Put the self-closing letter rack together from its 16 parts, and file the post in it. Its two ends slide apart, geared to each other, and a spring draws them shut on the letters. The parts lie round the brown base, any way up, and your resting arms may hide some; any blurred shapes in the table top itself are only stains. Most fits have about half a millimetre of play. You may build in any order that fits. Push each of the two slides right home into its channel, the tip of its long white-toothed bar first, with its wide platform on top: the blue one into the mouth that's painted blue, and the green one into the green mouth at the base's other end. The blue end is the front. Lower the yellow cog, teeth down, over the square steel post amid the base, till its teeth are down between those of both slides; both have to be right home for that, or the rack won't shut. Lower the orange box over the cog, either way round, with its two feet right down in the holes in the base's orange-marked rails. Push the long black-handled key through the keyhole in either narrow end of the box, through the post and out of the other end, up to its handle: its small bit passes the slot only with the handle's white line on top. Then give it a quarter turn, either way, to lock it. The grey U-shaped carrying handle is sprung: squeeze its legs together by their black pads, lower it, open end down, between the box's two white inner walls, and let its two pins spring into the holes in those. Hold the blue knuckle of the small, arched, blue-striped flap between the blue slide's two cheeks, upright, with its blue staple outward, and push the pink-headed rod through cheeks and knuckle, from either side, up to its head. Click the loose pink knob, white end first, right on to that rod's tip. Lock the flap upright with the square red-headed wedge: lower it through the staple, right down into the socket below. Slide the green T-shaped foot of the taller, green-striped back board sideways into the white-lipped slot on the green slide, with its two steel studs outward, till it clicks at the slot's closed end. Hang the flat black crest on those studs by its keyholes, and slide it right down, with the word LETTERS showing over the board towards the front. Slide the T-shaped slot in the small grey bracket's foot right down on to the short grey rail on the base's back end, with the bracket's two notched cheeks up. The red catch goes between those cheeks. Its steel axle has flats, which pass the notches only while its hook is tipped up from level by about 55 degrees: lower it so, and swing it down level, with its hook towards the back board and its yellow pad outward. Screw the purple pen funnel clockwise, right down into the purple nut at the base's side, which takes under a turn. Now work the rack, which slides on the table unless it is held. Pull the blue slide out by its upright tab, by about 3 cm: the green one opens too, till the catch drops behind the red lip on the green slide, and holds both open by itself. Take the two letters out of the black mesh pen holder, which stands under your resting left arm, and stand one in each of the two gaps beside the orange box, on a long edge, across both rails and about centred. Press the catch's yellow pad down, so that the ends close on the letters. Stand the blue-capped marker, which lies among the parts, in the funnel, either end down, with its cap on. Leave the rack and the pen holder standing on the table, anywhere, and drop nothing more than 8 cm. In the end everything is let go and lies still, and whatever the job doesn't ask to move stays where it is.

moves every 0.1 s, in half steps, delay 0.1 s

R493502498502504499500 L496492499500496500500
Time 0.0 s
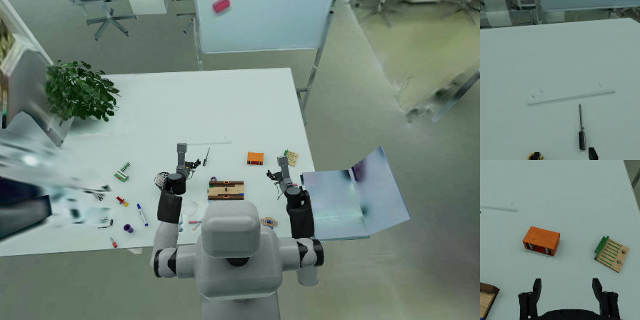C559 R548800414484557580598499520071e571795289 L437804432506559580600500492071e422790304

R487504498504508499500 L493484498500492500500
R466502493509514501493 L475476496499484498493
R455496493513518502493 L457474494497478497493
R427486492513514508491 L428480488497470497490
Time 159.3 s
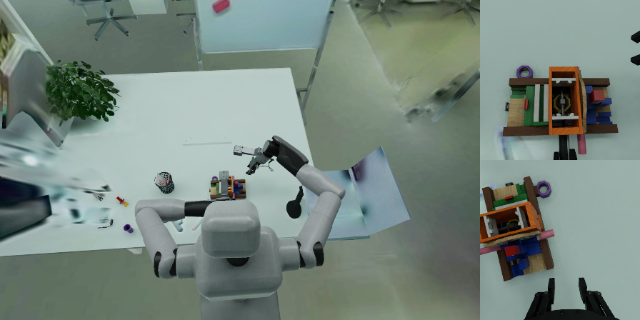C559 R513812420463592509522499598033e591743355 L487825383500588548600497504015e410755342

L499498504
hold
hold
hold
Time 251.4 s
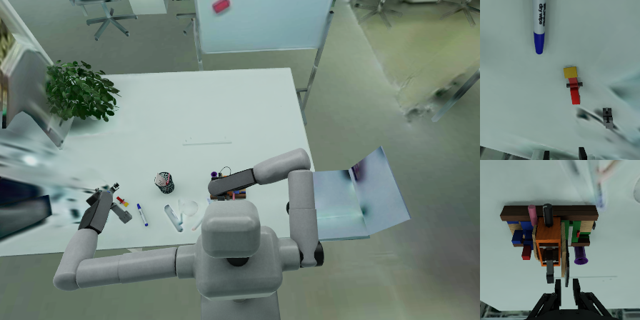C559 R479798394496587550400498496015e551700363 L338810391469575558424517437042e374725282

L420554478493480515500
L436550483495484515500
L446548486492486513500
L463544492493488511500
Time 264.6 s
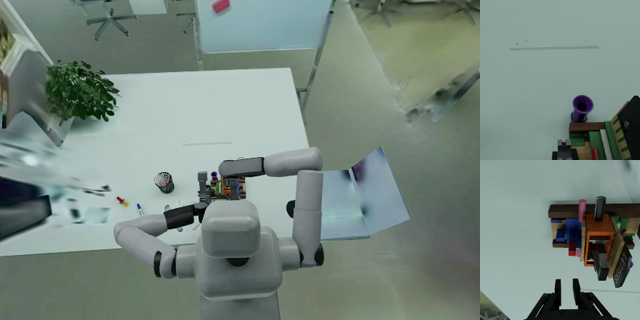C559 R499797400509593536400509503015e559692360 L459826401497567574600499505019e392759321

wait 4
L499498503
hold
L499500503
L501502502
L501504502
L501504502
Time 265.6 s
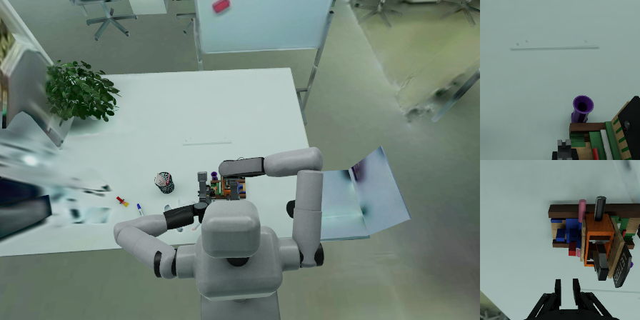C559 R499797400509593536400509503015e559692360 L459826401496566575600499506019e392759321

L503506501
L504506499
L504510499
L505514496
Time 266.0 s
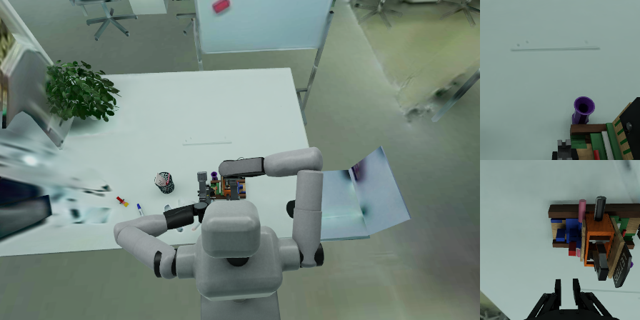C559 R499797400509593536400509503015e559692360 L459826402496566575600499506019e392760321

L500500500500500500490
L500500500
hold
hold
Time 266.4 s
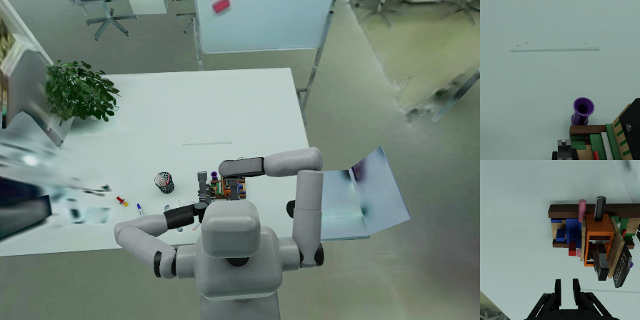C559 R499797400509593536400509503015e559692360 L459826402496566575600499506019e393760321

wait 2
L502502499
hold
L504502499
L503502497
L503502497
L502502495
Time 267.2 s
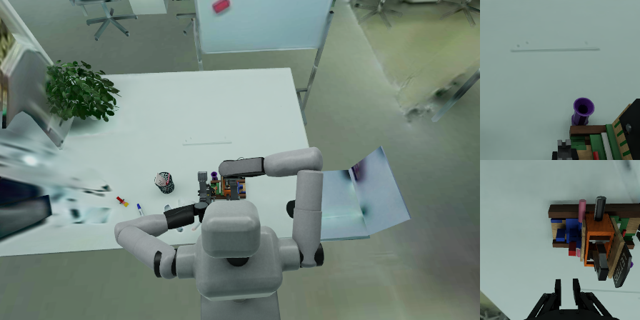C559 R499797400509593536400509503015e559692360 L459826402496566575600499506019e393760321

L502502495
L504502494
L502502493
L502502493
L502502493
L501502496
hold
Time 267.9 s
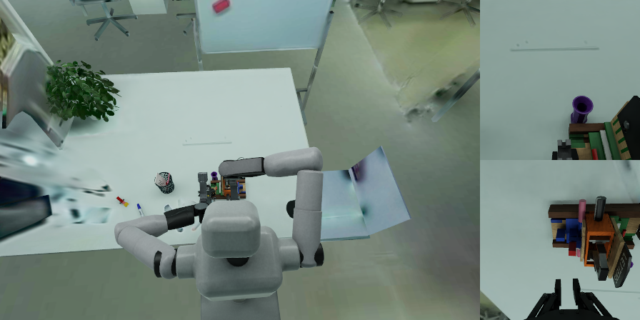C559 R499797400509593536400509503015e559692360 L459826401496566575600499506019e393760321

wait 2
L500502500
L500506500
L500510500
L500512500
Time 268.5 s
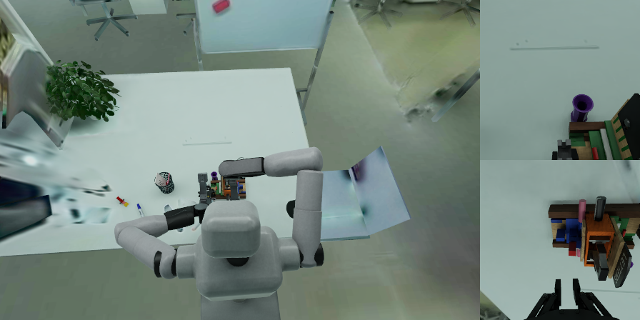C559 R499797400509593536400509503015e559692360 L459827401496566575600499506019e393760321

L500514500
L500514500
L500514500
L500514500
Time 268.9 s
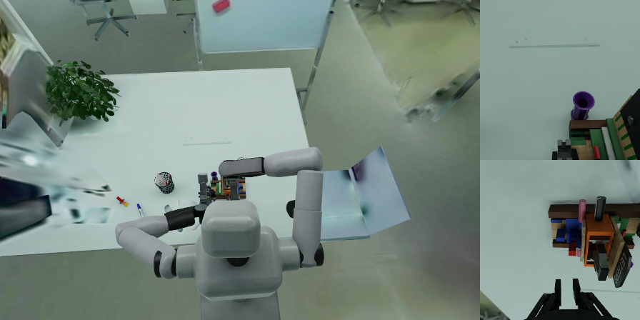C559 R499797400509593536400509503015e559692360 L459829401497566575600499506019e393761321

L500508500
L500504500
L500500500
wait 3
L500500500500500500523
L500500500500500500523
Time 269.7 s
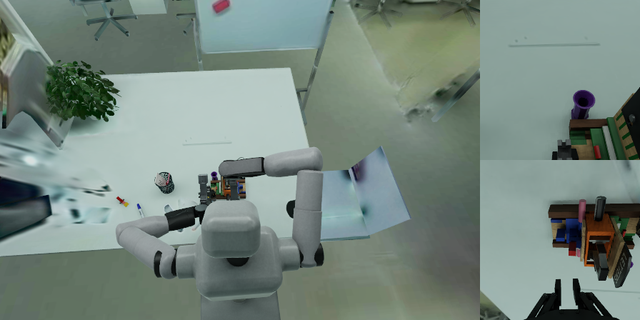C559 R499797400509593536400509503015e559692360 L459830401497566575600499506021e394761321

L500500500500500500519
L500500500500500500505
hold
hold
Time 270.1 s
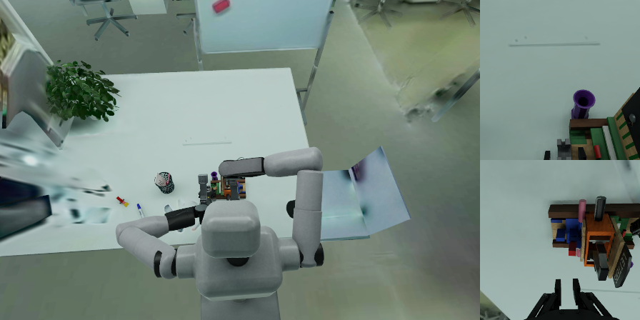C559 R499797400509593536400509503015e559692360 L459830401496566575600499506040e393761321

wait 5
L501492491
L500484483
L501474472
L500468464
L499464467499498498500
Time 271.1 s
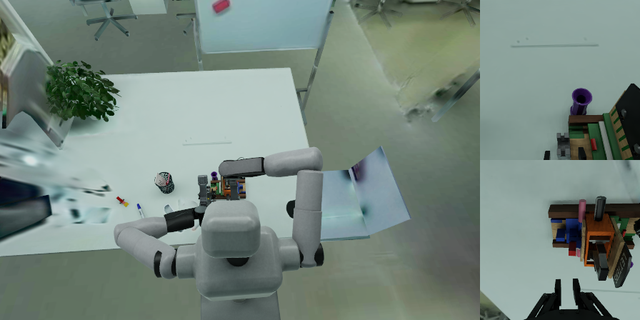C559 R499797400509593536400509503015e559692360 L459826397496566575600499506040e392760320

L492464473497494499500
L474462482495490498500
L461458486494486494500
L426454491492480495500e462466460
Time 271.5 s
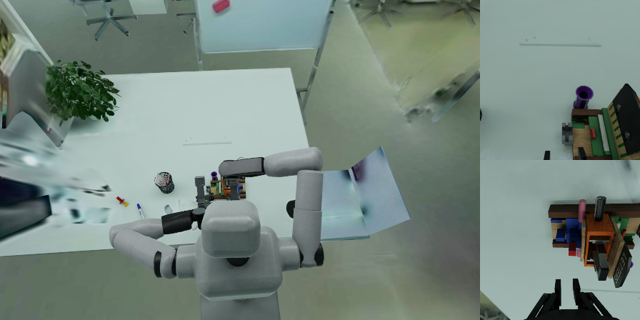C559 R499797400509593536400509503015e559692360 L455818391493569572599497513040e387756315

L405454490489478493500e456454448
L381460490489474493500
L372462493490474495500
L365468498490474495500
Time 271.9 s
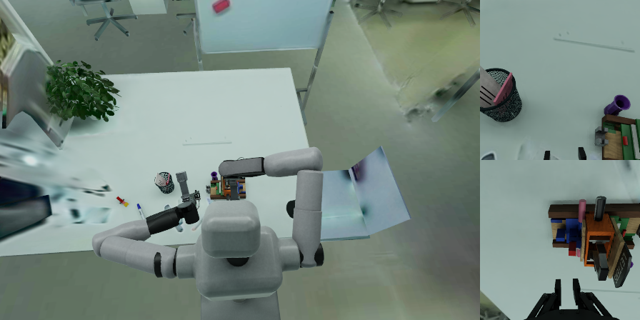C559 R499797400509593536400509503015e559692360 L437812388487576564596494528040e380747307

L364470500492474495500
L366478500492474496500
L373482501492476496500
L379486501490478497496
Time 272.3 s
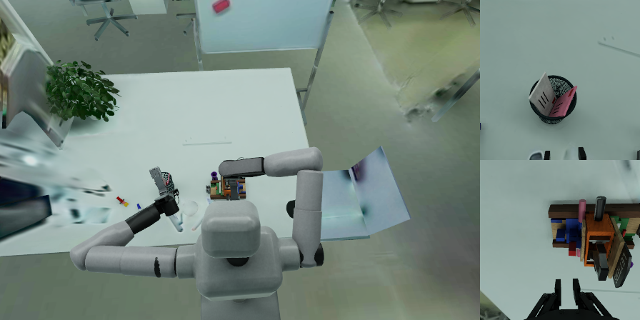C559 R499797400509593536400509503015e559692360 L409808386480582553589492546040e375733294

L379488501490478497500
L381492501492478496500
L379494501492478496500
L373500501490476495500
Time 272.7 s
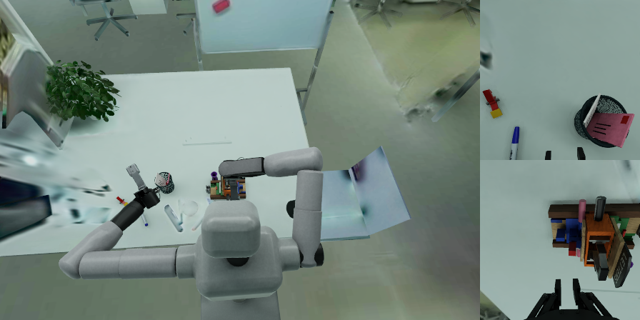C559 R499797400509593536400509503015e559692360 L389808386476586544582493557037e374727288

L365504502490474495500
L369510503490474495500
L381514505490476495500
L400520506492478495500
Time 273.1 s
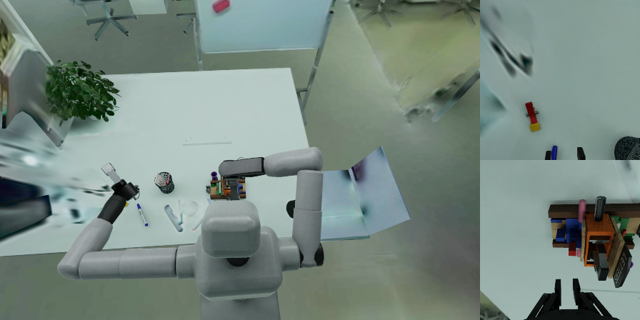C559 R499797400509593536400509503015e559692360 L360811385473591530569497572037e374728290

L411524507492478495500
L430530506492482495500
L443532506494484496500
L463532505496488495500e508538527
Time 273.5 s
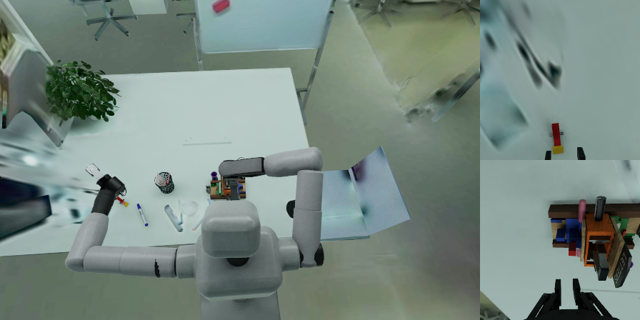C559 R499797400509593536400509503015e559692360 L345817386473594521559499581037e375733296

L476532504497490497500e508538523
L490530502497494497500
L496520499497496499500
L496506501
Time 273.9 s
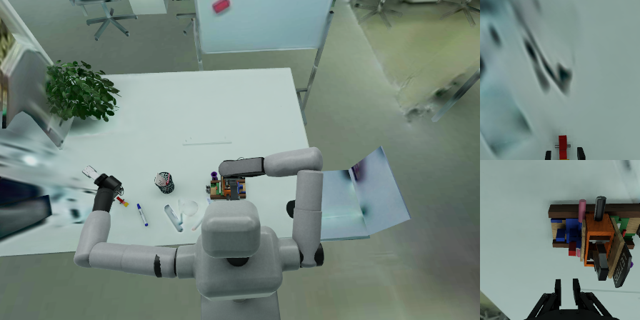C559 R499797400509593536400509503015e559692360 L342821387473595518555499583037e376738300

hold
hold
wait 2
L497516503
L495530504
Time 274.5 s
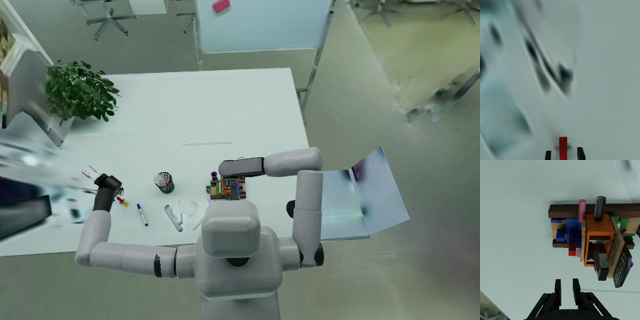C559 R499797400509593536400509503015e559692360 L341822387473594518555500584037e376739301

L497530503
L496524501
L496522501
L496520501
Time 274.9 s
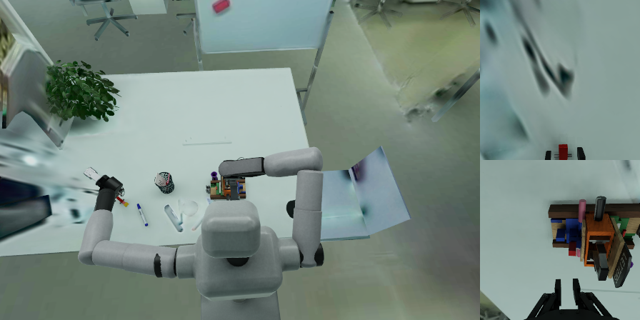C559 R499797400509593536400509503015e559692360 L341827388473595518555500584037e377741302

L498518501
L499516503e508520504
L498516501e508522504
L498518501
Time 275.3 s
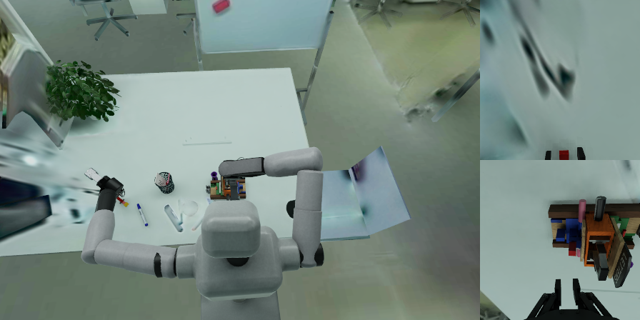C559 R499797400509593536400509503015e559692360 L340830388473594518555500584037e378743303

L498512501
L500504500
hold
L500500500499502498463
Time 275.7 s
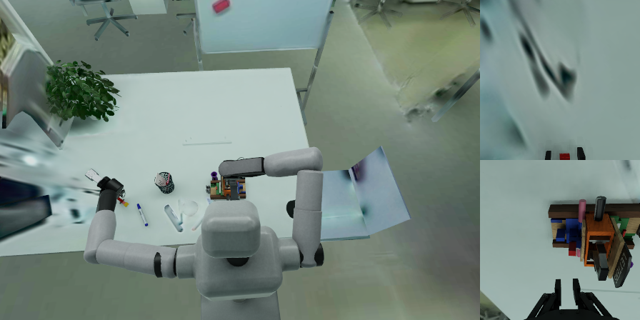C559 R499797400509593536400509503015e559692360 L339832388473595518555500584037e379745304

L500500500499502498463
L501498502500500500476
L501500504500500500487
L503500501500500500487
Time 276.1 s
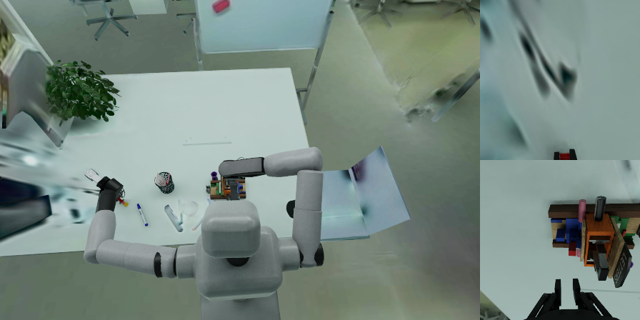C559 R499797400509593536400509503015e559692360 L339832388473595518555500584014e379745304

L500500500500500500487
hold
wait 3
R499500496501504502500 L499488498
R498500494501508502500 L499476498
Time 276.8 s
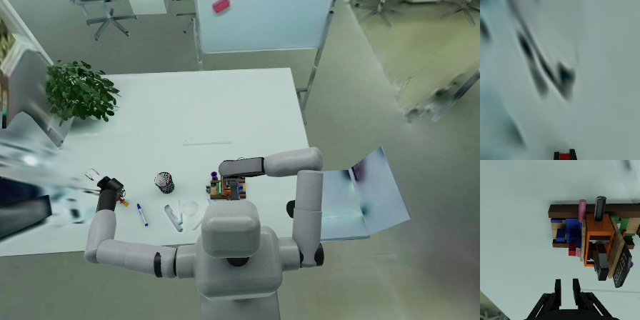C559 R499797400509593537400509503015e559693360 L340832388474595518555500583014e379745304

R487504475502518506500 L499460503502502499490
R477508459501526508500 L501448504502504499490
R465514438500530511500 L508434504504516501490
R458516430502536512500 L517428507509526501490
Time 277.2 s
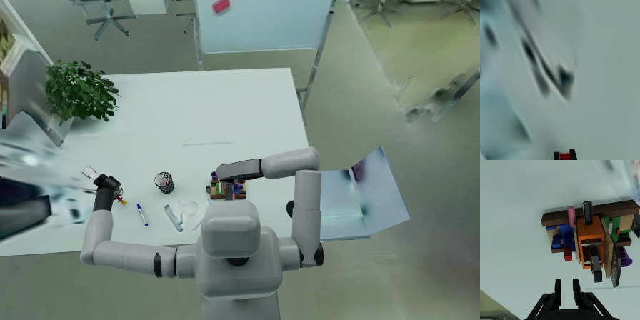C559 R495798394511592537403502524015e555694361 L341822388475595520560499580014e377740300

R460516430500532511500 L534426507510534503490
R464514435500528511500 L548430504510540503490
R471510449501524508500 L570434506511548500490
R476510458500518506500 L580436505511552502490
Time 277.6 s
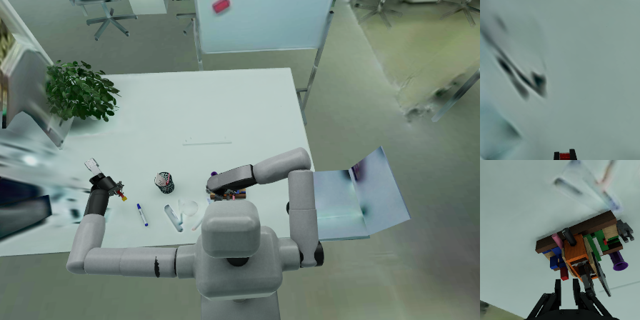C559 R488800382512593535411494545015e550697362 L351808390482592534580493560014e374731291

R483506472499514504500 L594444506511554502490
R489506481499510504500 L600450506511552502490
R494504489499508504500 L605458507511552502490
R498502494 L605464507511554502490
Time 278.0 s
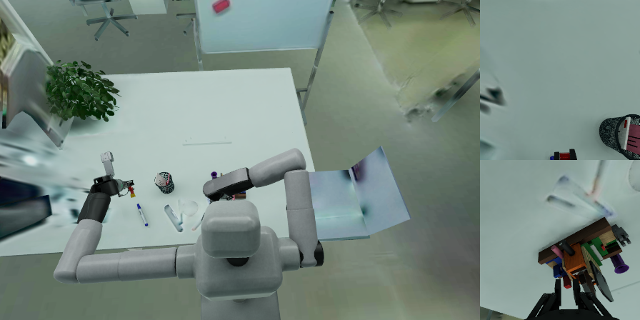C559 R486801378512593534416492553015e547699363 L371797392497589546597491524014e374723284

L609472507511554500490
L610474509511552500490
L612478510511552500490
L612480510513552500490
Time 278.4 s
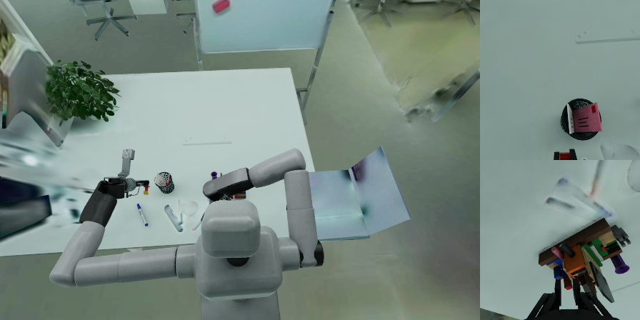C559 R486801378512593534416491553015e547700363 L393792394515585550598492485014e374721282

L617488513513554500490
L617492511513554500490
Re494492496 L617496513513554500490
Re494492496 L615500513513554500490
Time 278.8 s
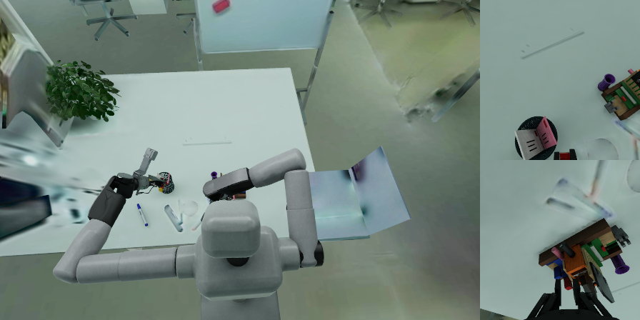C559 R486801377512594533416491554015e547700363 L415791396533581548585496447014e374726287

L617506513514554497490
L613512512514552497490
L608522510510552498490e516576556
L608526510510552498490e525580563
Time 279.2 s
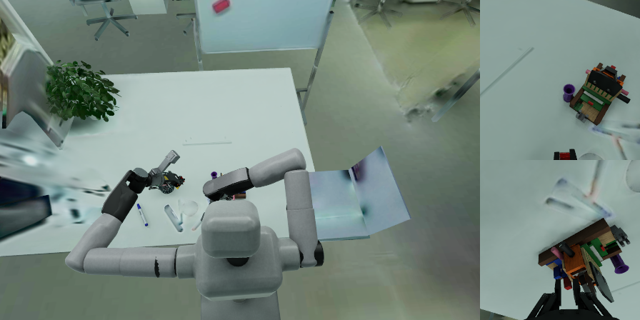C559 R486801378512593534416491553015e547699362 L435793398548578540562502422014e375734295

L600536511511548496490
L588542508510548498490
L571546508508542499490
L560548508508536499490
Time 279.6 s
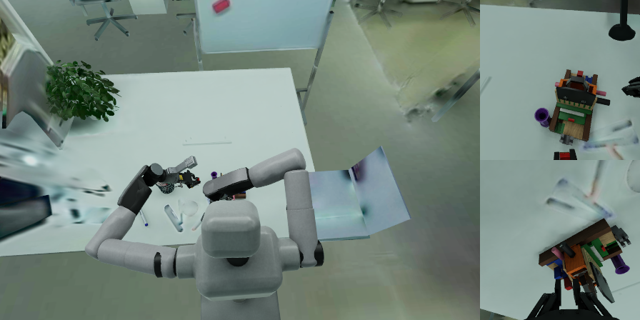C559 R486801378512593534416491553015e547699362 L453801399560575526531508405014e380747306

L544552505506530500490
L534552505506528498490
L521544505504520499490
L512538504502512499490
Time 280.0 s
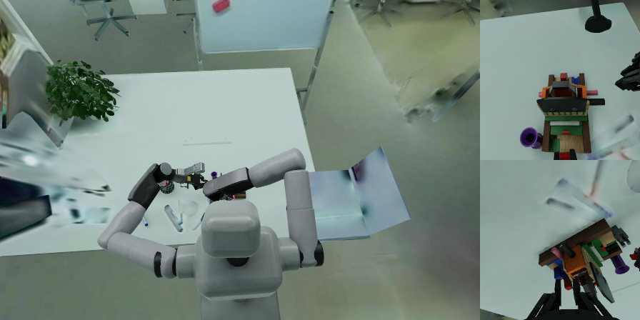C559 R486801378512593534416491553015e547699362 L461812400566574515508513401014e386753315

L507526502502508499490
L504520501500506500490
L504510499
L504502499
